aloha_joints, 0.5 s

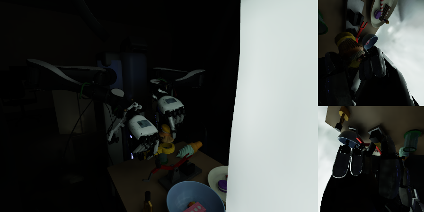R joints -19 -52 34 -76 -43 22, 392 -120 103, -4 62 -78, -100 -4 2, 17, tips 49 90 60, 51 49 64, 27 74 -2, 39 71 -18, 48 69 -36. L joints 9 -82 34 81 81 -29, 385 -16 156, 18 -47 -86, 98 1 19, 57, tips 31 -120 65, 35 -31 74, 25 -74 9, 40 -72 -4, 57 -69 -15. Camera 821 -345 411, -81 53 -25, 55 84 0
[0.162, -1.436, 0.596, 1.421, 1.409, -0.510, 0.57, 0.031, -0.120, 0.065, 0.035, -0.031, 0.074, 0.025, -0.074, 0.009, 0.040, -0.072, -0.004, 0.057, -0.069, -0.015, -0.325, -0.905, 0.598, -1.319, -0.753, 0.387, 0.18, 0.049, 0.090, 0.060, 0.051, 0.049, 0.064, 0.027, 0.074, -0.002, 0.039, 0.071, -0.018, 0.048, 0.069, -0.036]

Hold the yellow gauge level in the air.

[0.160, -1.481, 0.623, 1.420, 1.446, -0.517, 0.14, 0.031, -0.120, 0.065, 0.035, -0.031, 0.074, 0.025, -0.074, 0.009, 0.040, -0.072, -0.004, 0.057, -0.069, -0.015, -0.325, -0.904, 0.598, -1.319, -0.754, 0.387, 0.00, 0.049, 0.090, 0.060, 0.051, 0.049, 0.064, 0.027, 0.074, -0.002, 0.039, 0.071, -0.018, 0.048, 0.069, -0.036]
